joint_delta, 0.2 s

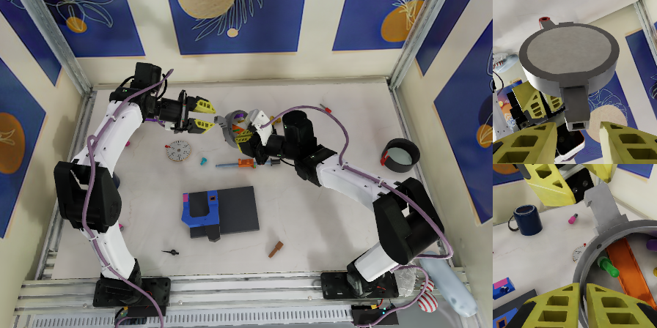R joints 32 89 55 14 -32 -8, 344 7 226, 41 86 -30, 90 -44 -5, 4. L joints -11 106 96 -49 65 -100, 385 76 272, 5 -93 -38, 93 -10 36, 29. Camera -175 -7 977, 51 0 -86, -3 -100 -1

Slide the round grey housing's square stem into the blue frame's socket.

R500497498503505498496 L516506531433510538499
